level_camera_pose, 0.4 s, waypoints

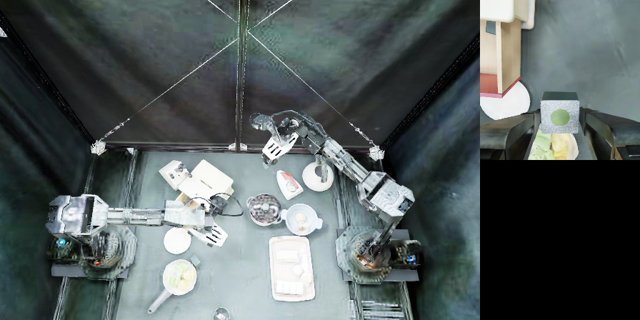R 125 972 466, -29 95 -13, -64 -29 -71, 39. L -90 1093 239, 2 100 1, 86 -2 -51, 36. Camera 1232, 2 90 44, 100 -2 0
R531743367471595487436471429039 L478773310502600501586498449036

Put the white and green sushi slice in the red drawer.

R531743367471595487436471429040 L461776333503600502582499443000
